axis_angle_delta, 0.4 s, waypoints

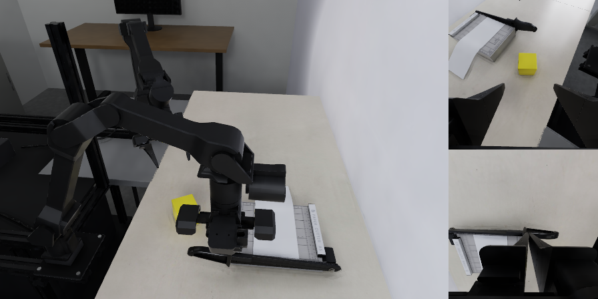R 388 -296 128, 1 0 -100, -100 -4 -1, 0. L 204 -38 138, 32 -53 -78, -86 -51 0, 86. Camera 436 -695 645, -11 82 -57, 99 13 0

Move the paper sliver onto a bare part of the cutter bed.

right position: 2.2 10.9 -7.5; rotation: 0.79 0.61 0.08 0.7; gripper: 0.0
left position: 0.0 0.0 0.0; gripper: 8.6
